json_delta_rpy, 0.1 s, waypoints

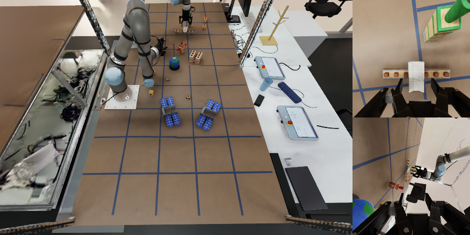R 342 49 191, 43 88 -20, -14 29 95, 55. L 533 522 68, 0 0 -100, 99 -13 0, 69. Camera 434 -1131 991, -1 49 -87, 100 -1 -1

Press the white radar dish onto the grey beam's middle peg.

{"right": {"position": {"x": 0.7, "y": 0.4, "z": -0.7}, "rotation": {"roll": -0.2, "pitch": -0.2, "yaw": 0.0}, "grip": 0.64}, "left": {"position": {"x": 0.0, "y": 0.0, "z": -14.0}, "rotation": {"roll": 0.2, "pitch": -0.2, "yaw": 0.3}}}
